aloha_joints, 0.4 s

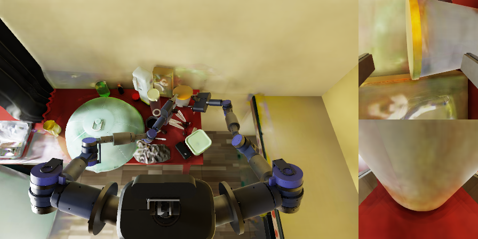R joints 142 -85 -40 -13 35 63 -110, 724 -104 31, 31 84 -44, 94 -35 0, 86. L joints 44 81 -6 -63 45 45 -21, 663 -23 139, 87 -45 -18, -17 7 -98, 90. Camera -92 -32 1332, 46 -1 -89, 0 -100 1
[0.762, 1.406, -0.109, -1.099, 0.792, 0.793, -0.368, 1.00, 2.481, -1.477, -0.703, -0.220, 0.618, 1.099, -1.925, 0.96]

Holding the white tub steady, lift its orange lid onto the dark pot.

[0.757, 1.417, -0.110, -1.078, 0.789, 0.790, -0.370, 0.36, 2.481, -1.477, -0.703, -0.220, 0.618, 1.099, -1.925, 0.79]
